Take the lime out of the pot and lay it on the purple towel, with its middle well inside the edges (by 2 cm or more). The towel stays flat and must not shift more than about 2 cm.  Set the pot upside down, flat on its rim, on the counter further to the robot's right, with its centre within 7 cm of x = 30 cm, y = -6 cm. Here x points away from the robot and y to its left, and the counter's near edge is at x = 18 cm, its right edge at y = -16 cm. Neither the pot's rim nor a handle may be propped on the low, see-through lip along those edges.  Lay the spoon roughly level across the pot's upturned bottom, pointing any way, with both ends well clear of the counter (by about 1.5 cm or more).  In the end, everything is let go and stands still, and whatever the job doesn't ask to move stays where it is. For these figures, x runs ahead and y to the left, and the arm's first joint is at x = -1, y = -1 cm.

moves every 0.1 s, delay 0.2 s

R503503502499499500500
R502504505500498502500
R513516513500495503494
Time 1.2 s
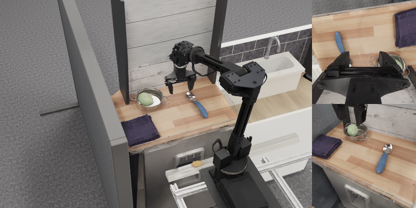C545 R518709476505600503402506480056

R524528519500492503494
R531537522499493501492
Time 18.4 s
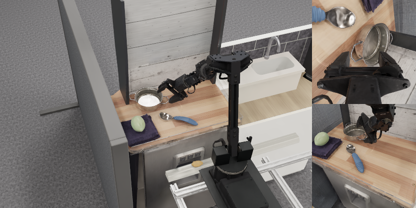C545 R504734495427567516434425509056

R497503499500500511500
R499504498499500506500
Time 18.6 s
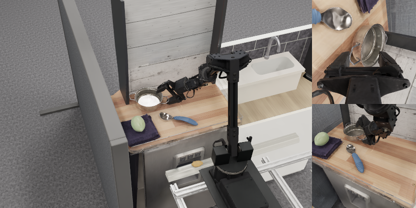C545 R503734495420557517443418507056

R499501498
R500501498
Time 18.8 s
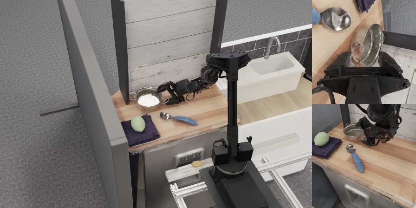C545 R503734495417554517447416508056

R500500498499500500460
R500500498499500500460
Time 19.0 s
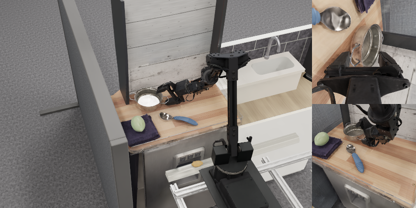C545 R503734495417553517447415508056

R500500498499500500460
R499500499500500500478
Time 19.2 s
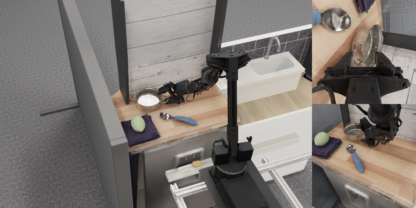C545 R503735495417553516447415508023

R499500500500500500491
hold
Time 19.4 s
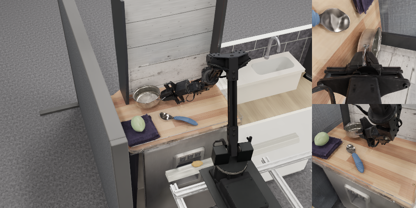C545 R503734495416552516449414509005

hold
hold
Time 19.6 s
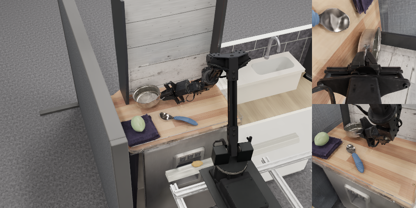C545 R503734495416552516449414509005

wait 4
R501497499
R502494499500500501496
R504484497501500504496
R507477495501500505496
R510473496498502506496
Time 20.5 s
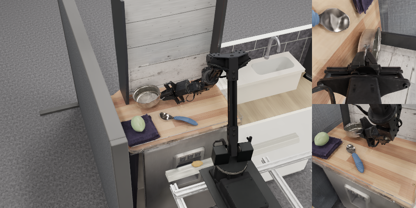C545 R503734494416551516449414509005

R511468499496505507496
R512473501484514508497
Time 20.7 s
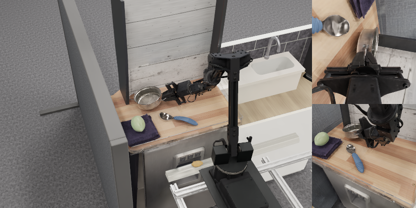C545 R504730492414549515452413511004

R512478501473520509500
R512481501469522509500
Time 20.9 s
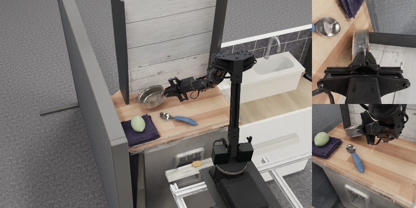C545 R507725492413547517458413525003

R512481501468523510500
R512481502468523511499
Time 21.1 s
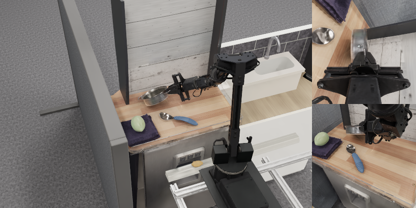C545 R509723492413546520470421553003

R513483503467523511499
R514486503468523511499
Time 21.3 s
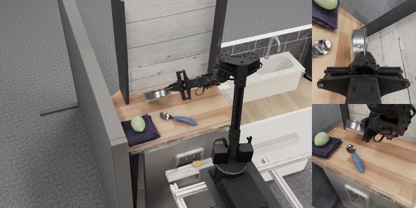C545 R511720492414545522486436575003

R515489503468523511499
R516492503468523512499
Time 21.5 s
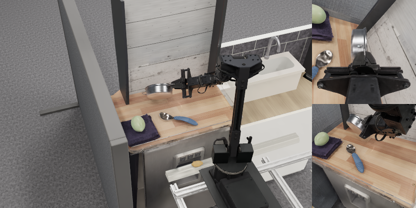C545 R513718493414545525504457590003

R516493504469523513499
R516494504468523514499
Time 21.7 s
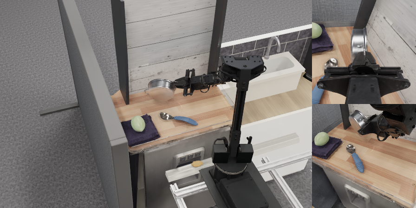C545 R515717493415544528522482596003

R516494503467523514499
R515493503468523515499
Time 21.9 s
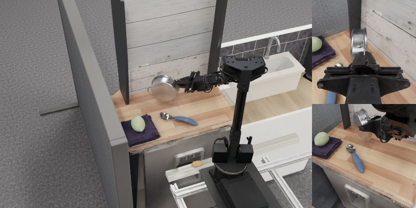C545 R518717494415544531538509592003

R516494503469523515499
R516495503469522516499
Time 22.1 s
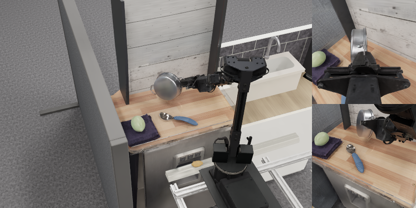C545 R521716495416543534550536579003

R516496504469522516499
R516497503469522517499
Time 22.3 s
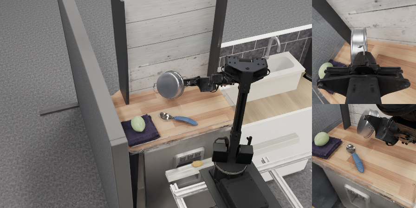C545 R524716495417542537556559558003

R515498503469522518499
R515497503470522518499
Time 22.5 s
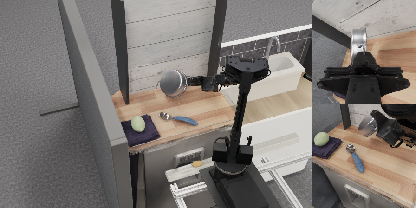C545 R526717496418542539556573539003

R514498502471521518499
R511498501480515513499
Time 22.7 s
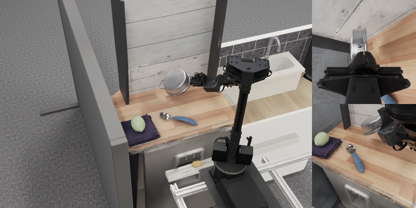C545 R530717496420542543548587505003

R507497501489508508499
R504497501496504504499
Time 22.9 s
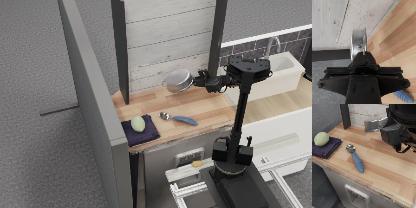C545 R532717497421542546540591485003

R502497500
R501497500
